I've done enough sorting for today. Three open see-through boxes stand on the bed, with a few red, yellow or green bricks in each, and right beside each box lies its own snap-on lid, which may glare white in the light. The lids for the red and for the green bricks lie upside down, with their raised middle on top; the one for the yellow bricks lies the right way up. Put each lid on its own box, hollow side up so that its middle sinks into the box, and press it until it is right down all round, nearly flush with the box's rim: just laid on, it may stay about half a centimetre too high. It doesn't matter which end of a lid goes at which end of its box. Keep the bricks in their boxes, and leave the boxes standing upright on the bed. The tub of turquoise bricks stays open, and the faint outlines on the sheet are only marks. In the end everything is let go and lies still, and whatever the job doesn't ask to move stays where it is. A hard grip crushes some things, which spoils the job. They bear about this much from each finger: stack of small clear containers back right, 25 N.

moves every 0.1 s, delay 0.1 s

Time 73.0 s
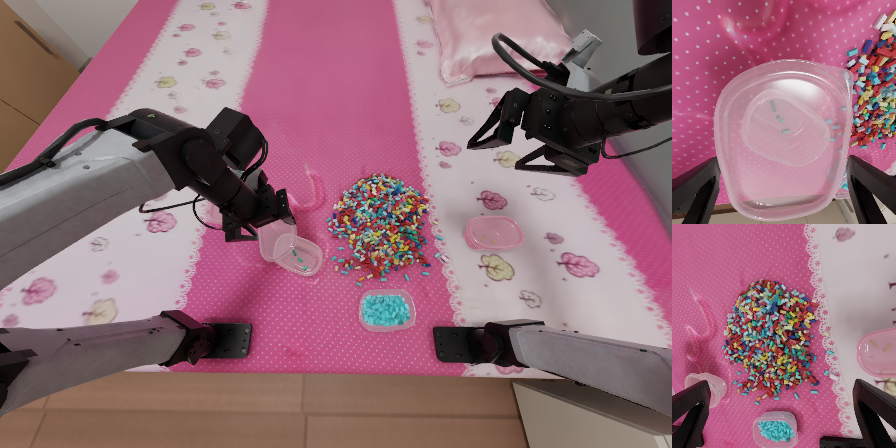C567 R565566307480591537595527484097 L465607288526596493594476525088

R543497485504492484500 L492500494504538503500
R547498484504492483500 L493500494506547501500
R546499483503491482500 L494500494508553500500
R534502486501492485500 L494500494506546501500
R531503488500492487500 L494500494507550501500
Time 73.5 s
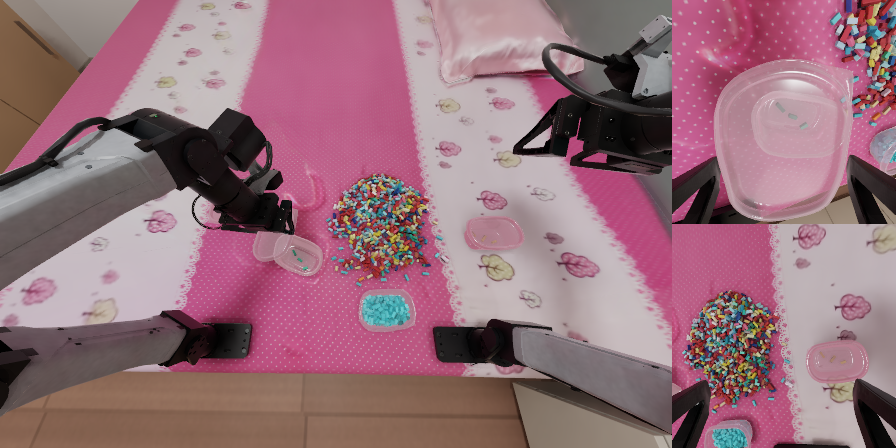C567 R583562303494589545599511491097 L465607288524597493593475473088

R528503489500493488500 L494500494507551500500
R522504491500494490500 L494500494506545501500
R513504493499495493500 L495500494507550500500
R505504496499496496500 L495500495509556500500
R502505498499497498500 L495500494510564499500
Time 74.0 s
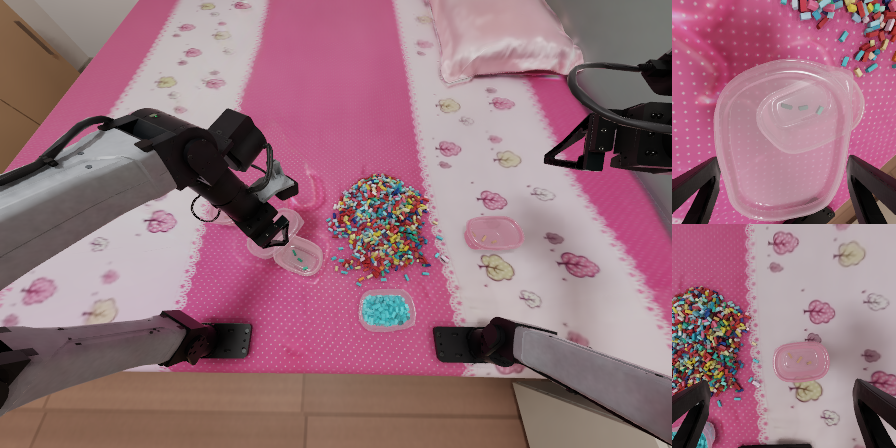C567 R590562300501588547600501496097 L464607288522597494562481424088

R501505499 L495500494511568499500
R500505499 L495500494511570498500
R500505499 L495500494511570498500
R500504499 L500505492508557499500
R501501500 L504508491505542500500
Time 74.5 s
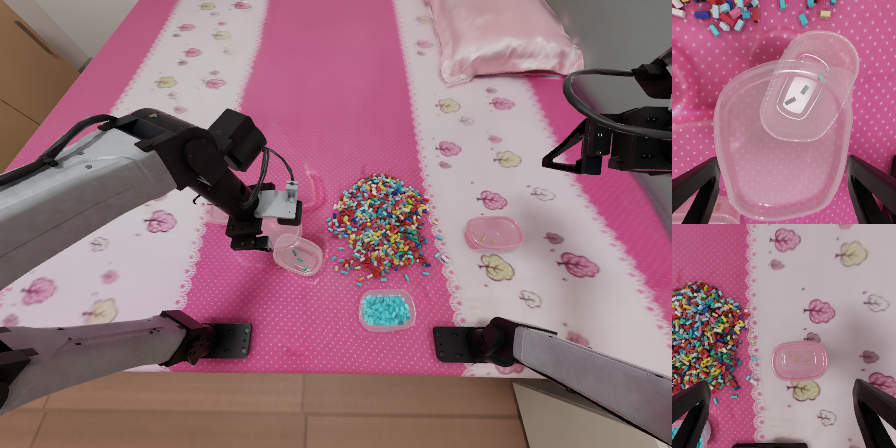C567 R590563300501589545600500498097 L464607288521598495488497401088

L506511490502529501500
L504512490499519502500
L501513490497511502500
L501513491496506503500
L501513490495504503500
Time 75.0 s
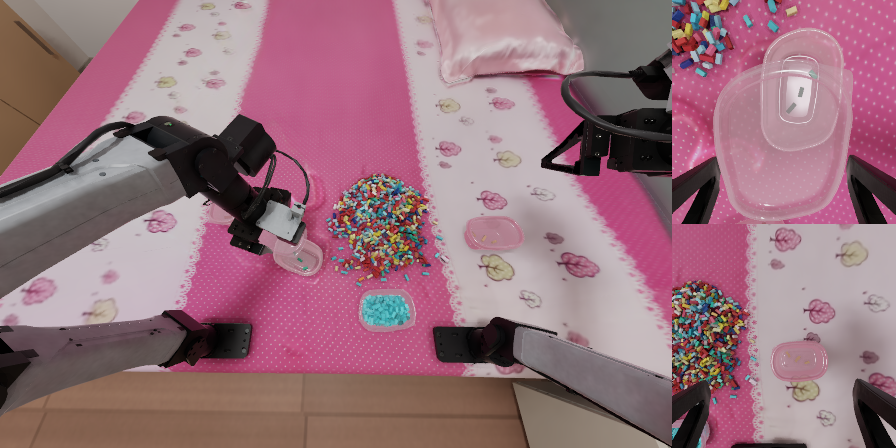C567 R590563300501589546600500498097 L467609287522598496464504407088

L502512490495503503500
L501513490495502503500
L500512491495501503500
L498510492495500503500
L496507492494500503500
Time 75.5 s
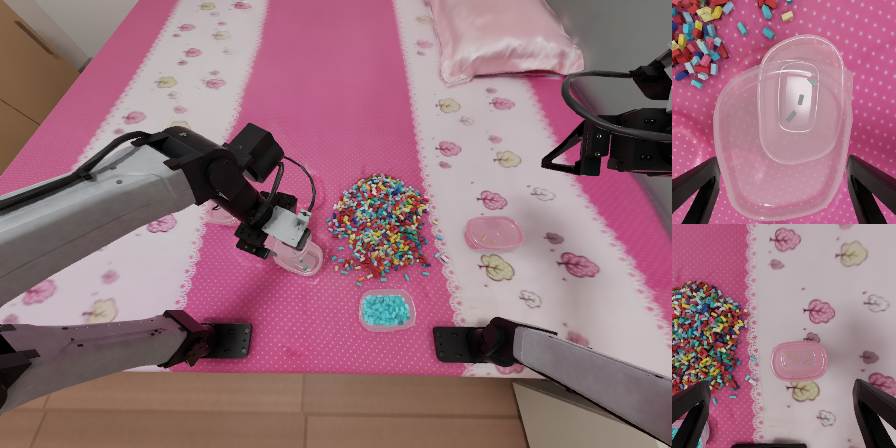C567 R590563300501589546600500498097 L469611286522597496461505408088

L495507492494499504500
L495507491494499504500
L495506491494499504500
L495505492494499503500
L495503492495499503500
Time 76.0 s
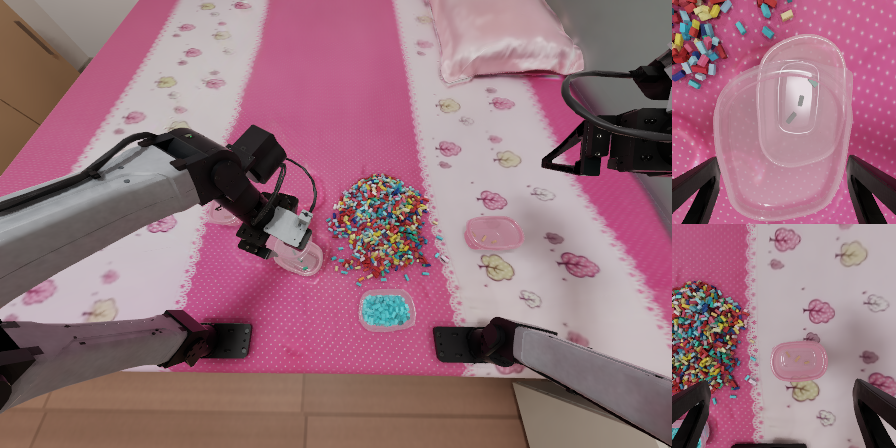C567 R590563300501589546600500498097 L469613285521598494461503408088

L496502494497500502500
L498500496
L499500498
hold
hold
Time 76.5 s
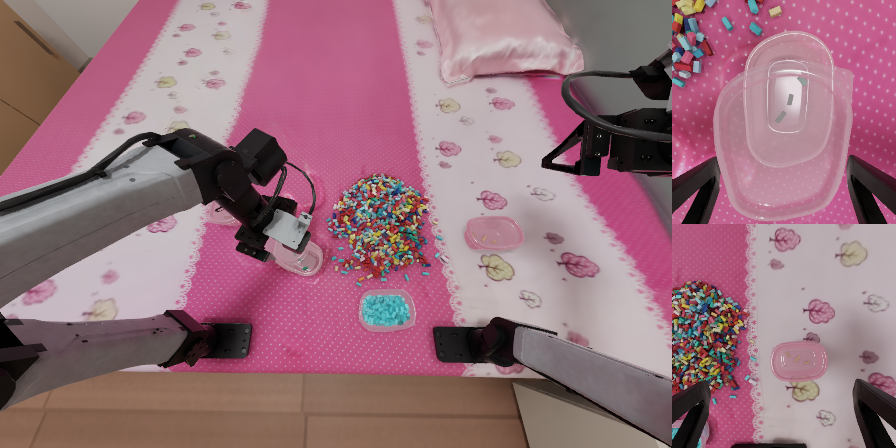C567 R590563300501589546600500498097 L468613284519598491461499408088

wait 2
L505500498501500498500
L510500495502500497500
L510499497502500497500
L511498499503499495500
L511498502504498495500
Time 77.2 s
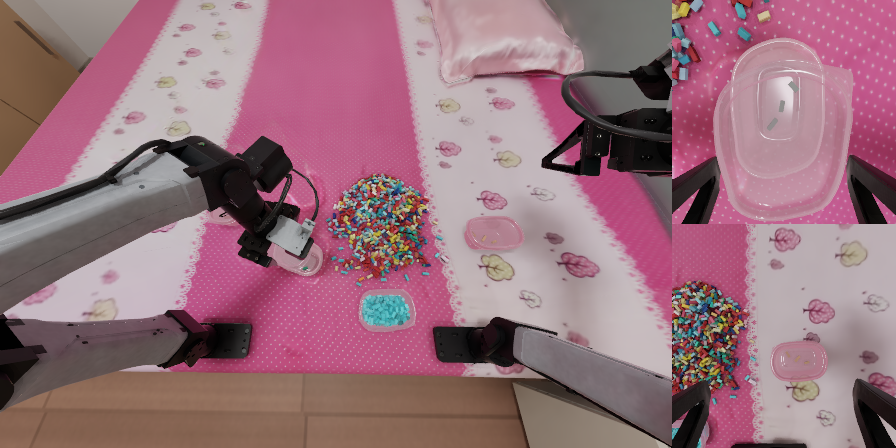C567 R590563300501589546600500498097 L469615281518598489460497408088

L512499501503499495500
L512499501503499495500
L511500502502499495500
L510502501501499496500
L510502501500500496500
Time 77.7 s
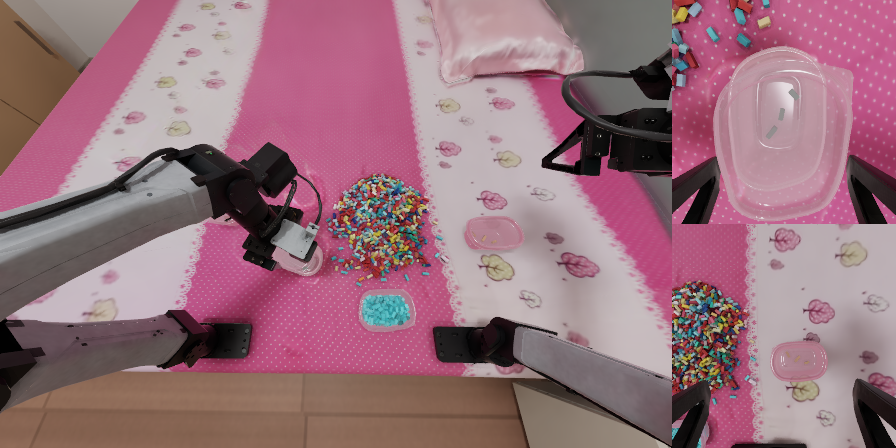C567 R590563300501589546600500498097 L471617280518598490461497408088

L509500502500500496500
L508500502500500496500
L508500502500500496500
L508500502500500496500
L507499502500500496500
L507499502500500496500
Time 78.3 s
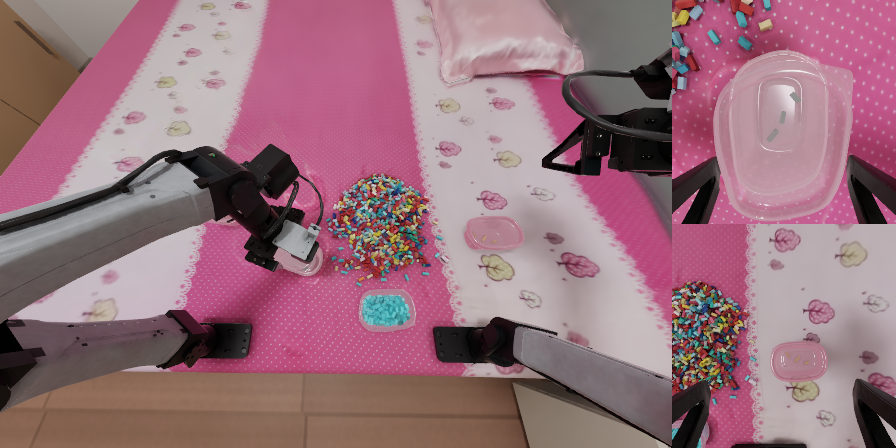C567 R590563300501589546600500498097 L472617280519598490461498408088

L506500501500500497500
L504500501
L502500500
hold
hold
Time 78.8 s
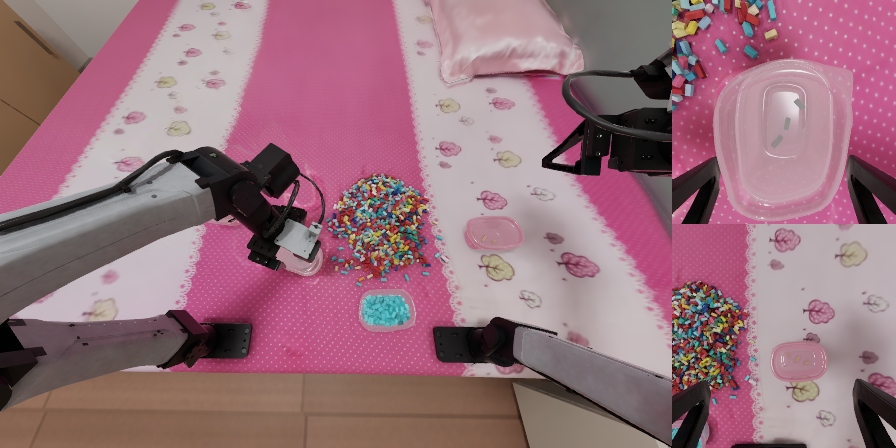C567 R590563300501589546600500498097 L473617280522597490461499408088

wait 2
L500502500499500501500
L499505500
L499507499497500502500
L499507499497500502500
L499507500497500502500
L499506500498500502500
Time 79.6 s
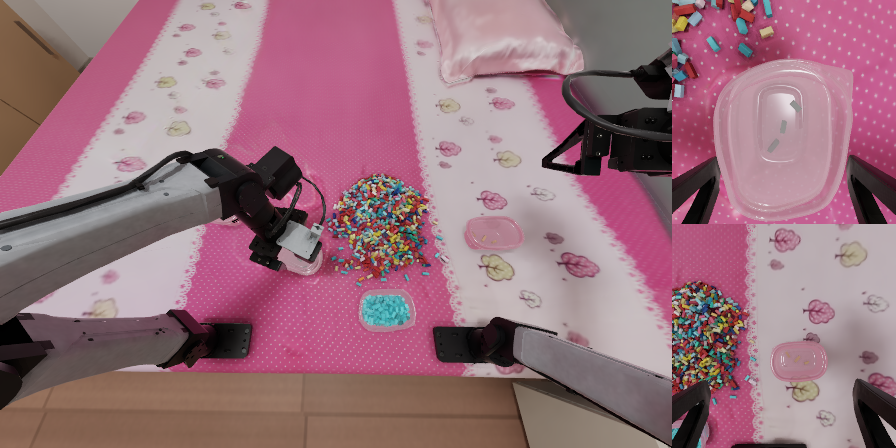C567 R590563300501589546600500498097 L473620280520597487461495408088

L499506500498500502500
L498506499497500503500
L498508498496500503500
L497509497496500504500
L499507497499500501500
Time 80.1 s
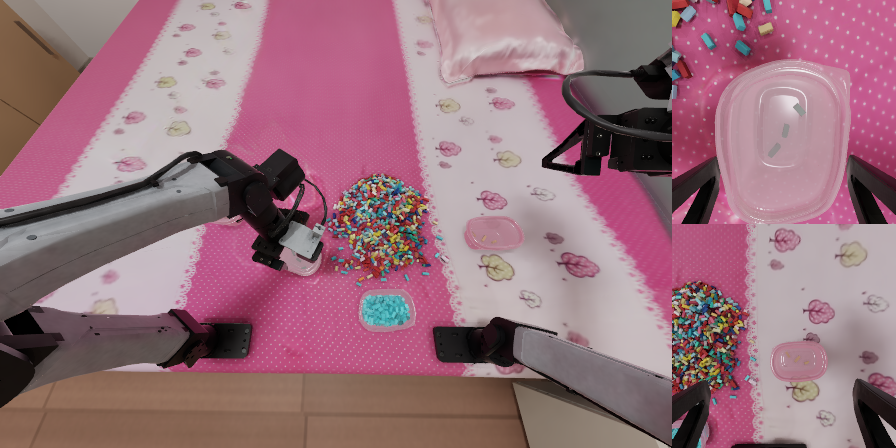C567 R590563300501589546600500498097 L473622280519597485461494408088

L501504496502500498500
L502506494
L502507494501500499500
L500507495500500502500
L498508495499500504500
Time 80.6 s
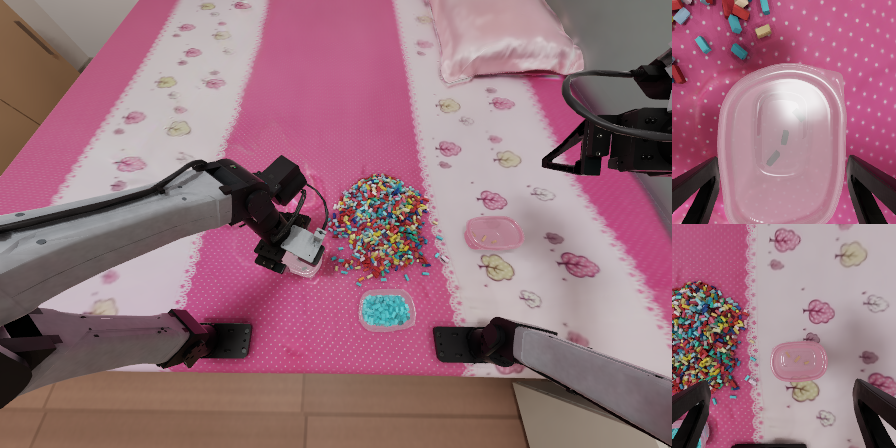C567 R590563300501589546600500498097 L474624279520597487461496408088

L497509496499500504500
L494510496500500508500
L491512496502501513500
L491512496501501512500
L489513496502501515500
